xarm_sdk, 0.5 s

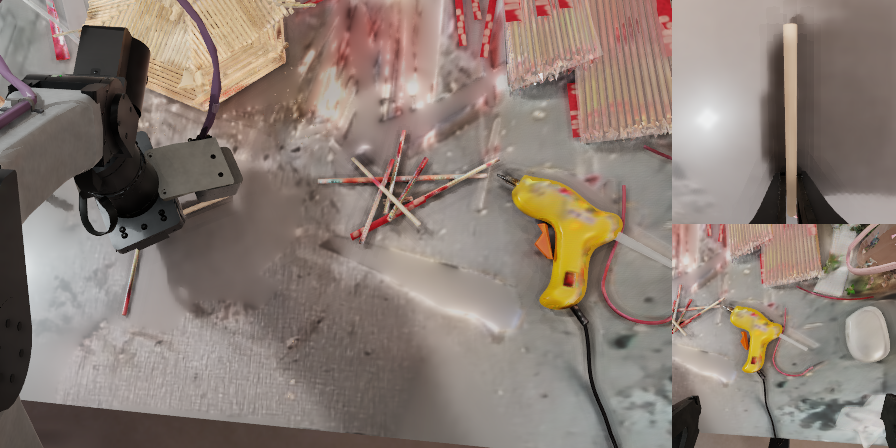R 273 -278 307, 45 1 -89, -2 -100 -3, 90. L 331 201 13, 2 -7 -100, -91 -41 1, 5. Camera 9 -8 867, 35 3 -94, 2 -100 -3
right.set_servo_cartesian([272.7, -277.8, 307.3, -178.2, -26.5, -2.2])
right.set_gripper_position(850)
left.set_servo_cartesian([330.8, 201.1, 13.4, 179.5, -4.2, -65.5])
left.set_gripper_position(52)

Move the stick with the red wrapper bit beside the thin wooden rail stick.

right.set_servo_cartesian([272.7, -277.7, 307.4, -178.2, -26.5, -2.2])
left.set_servo_cartesian([331.4, 201.5, 31.3, 179.7, -3.7, -65.0])
left.set_gripper_position(148)
